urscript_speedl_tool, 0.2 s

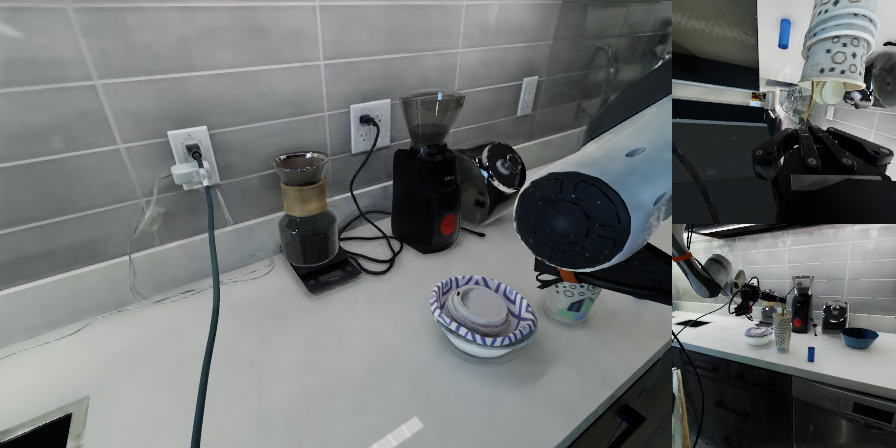R 396 187 419, 72 22 65, -69 13 72, 4. Camera 429, -3 47 88, 100 6 0

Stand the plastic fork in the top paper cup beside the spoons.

speedl(in_tool([0.046, 0.001, 0.011, 0.00, 0.00, 0.00]), a=5)
rq_move(254)
